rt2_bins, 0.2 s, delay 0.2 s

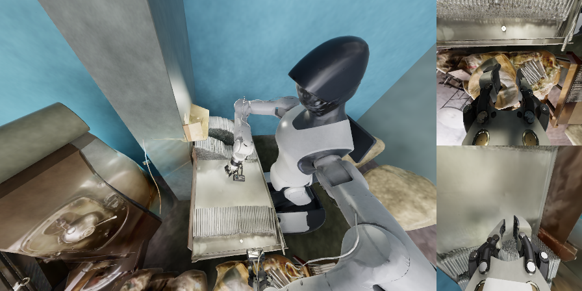R 387 22 178, 34 26 -91, 94 -2 34, 16. L 314 503 189, 1 -38 -93, -100 -3 0, 29. Camera 476 444 1009, -4 -64 -77, -100 6 -1

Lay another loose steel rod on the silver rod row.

0 132 114 128 127 126 128 223 128 128 128 128 128 128 192
